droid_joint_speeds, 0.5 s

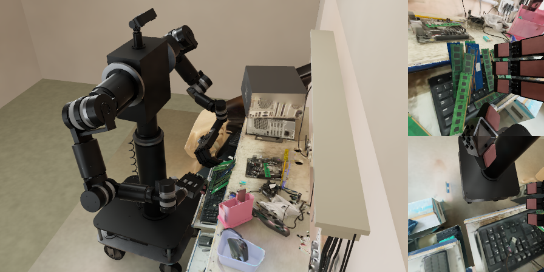R joints 113 -73 -99 -75 -86 -85 105, 296 -240 22, -77 51 -38, 63 52 -58, 100, tips -32 88 164, 24 193 213, 20 219 189, 21 238 158. L joints 59 75 131 72 69 63 133, 355 89 4, -31 -35 -88, -60 79 -11, 39, tips -21 -99 157, -31 -138 154, -38 -157 129, -37 -176 103. Camera 864 -1477 1323, -28 78 -56, 94 34 0

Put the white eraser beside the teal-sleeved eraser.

[0.00, 0.00, 0.00, 0.00, 0.00, 0.00, 0.00, 0.15, 0.000, 0.000, 0.000, 0.000, 0.000, 0.000, 0.000, 0.000, 0.000, 0.000, 0.000, 0.000, -0.15, 0.16, 0.26, -0.41, -0.04, 0.35, 0.33, 0.69, 0.000, 0.000, 0.002, 0.000, 0.000, 0.000, 0.000, 0.000, 0.000, 0.000, 0.000, 0.000]
